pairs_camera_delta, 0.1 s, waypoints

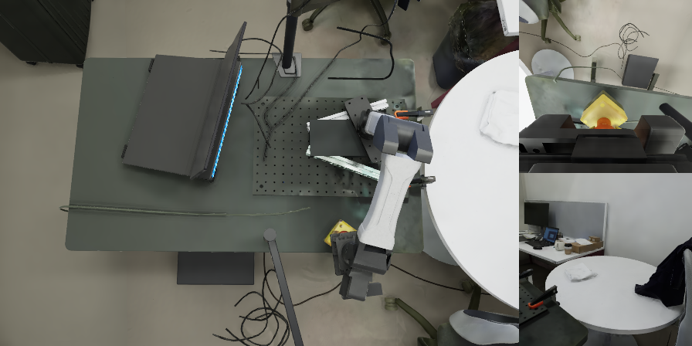R 221 162 1069, 3 15 99, -99 13 1, 37. Camera 1300, -1 -19 -98

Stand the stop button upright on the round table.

position x=+1 y=-1 z=-16 rotation rx=-2.0 ry=-0.8 rz=+1.0 grip=-37
